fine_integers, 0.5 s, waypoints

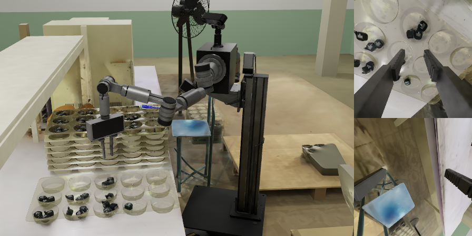R 394 -408 58, 55 -1 -84, 84 -2 55, 92. L 434 735 183, 2 -5 -100, -59 -81 3, 30. Base. Head 59 43. Camera -264 2159 921, 24 -91 -34, -97 -26 0
39405,-40807,5782,19152,18658,5540,9200,43376,73525,18318,29448,-9561,571,3014,0,0,0,10359,7514

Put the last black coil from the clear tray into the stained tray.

39409,-40822,5780,19157,18653,5545,9200,40011,82082,6637,29933,-9396,-52,2851,0,0,-3,10352,7517
